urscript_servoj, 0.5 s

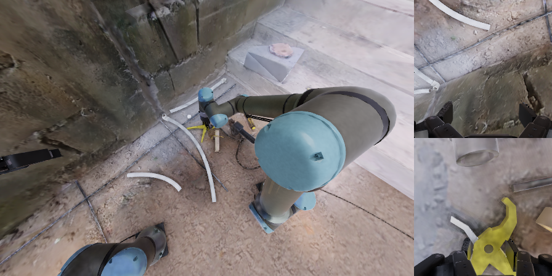R joints 99 -64 109 -136 -90 -90, 533 -129 20, 0 0 -100, -99 -17 0, 49. L joints 71 -127 111 -103 -82 -15, 373 403 441, 50 -1 -87, 2 100 0, 87. Camera 150 0 753, 37 -13 -92, -34 -94 0
servoj([1.7315, -1.1156, 1.9045, -2.3684, -1.5682, -1.5740]) # right
rq_move(111) # right
servoj([1.2443, -2.2182, 1.9381, -1.8035, -1.4334, -0.2558]) # left
rq_move(0) # left

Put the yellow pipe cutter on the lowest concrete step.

servoj([1.7300, -1.1724, 1.8777, -2.2846, -1.5755, -1.4837]) # right
rq_move(227) # right
